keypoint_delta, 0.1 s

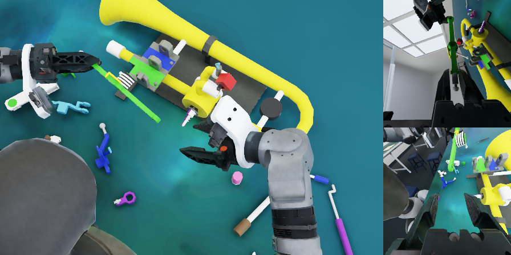R 1 769 274, -84 47 29, 43 24 87, 47. L -162 731 394, 100 5 7, -7 96 26, 14. Camera 949, 0 93 36, 100 0 0

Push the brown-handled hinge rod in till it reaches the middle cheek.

R502497506510524492511512504 L516503519497497511497524522
